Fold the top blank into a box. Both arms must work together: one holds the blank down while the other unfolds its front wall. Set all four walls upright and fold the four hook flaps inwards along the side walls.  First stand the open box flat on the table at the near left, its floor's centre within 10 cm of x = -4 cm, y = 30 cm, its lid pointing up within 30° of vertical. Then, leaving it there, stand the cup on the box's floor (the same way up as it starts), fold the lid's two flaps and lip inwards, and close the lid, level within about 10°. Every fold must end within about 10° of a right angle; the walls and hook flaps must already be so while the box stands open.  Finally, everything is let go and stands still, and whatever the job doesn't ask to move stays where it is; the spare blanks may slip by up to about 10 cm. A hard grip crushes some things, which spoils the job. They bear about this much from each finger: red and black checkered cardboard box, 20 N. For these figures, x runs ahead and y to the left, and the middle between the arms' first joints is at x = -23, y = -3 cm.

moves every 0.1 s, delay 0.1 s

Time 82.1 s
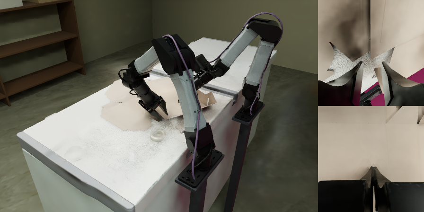C532 R523663525422562494463462585000 L504663491543587524575451544030

R507509501499501495500
R507508500499502495500
R507508500499502496500
R507508501499502496500
R507508500499502496500
R507508500499502496500
R507508500499502496500
R507508500499501496500
R507508500499501496500
R507508500499502496500
R507508500499502496500 L501502501
R507508500499502496500 L502504503
R507508500499501496500 L502505503
R507508500499501496500 L503506504
R507508500499502496500 L503507504
R507508500499502496500 L503508504
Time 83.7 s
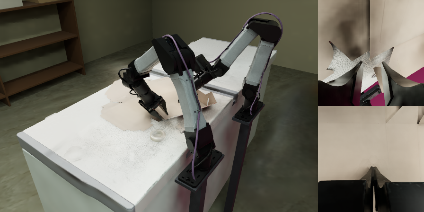C532 R523663525422562494463461584000 L504663491543587524575451544030

R507508500499502496500 L503509504
R507508500499501496500 L502510504
R507508500499501496500 L502510504
R507508500499502496500 L502510503
R507508500499502496500 L502510503
R507508500499502496500 L502510503
R507508500499501496500 L502509502
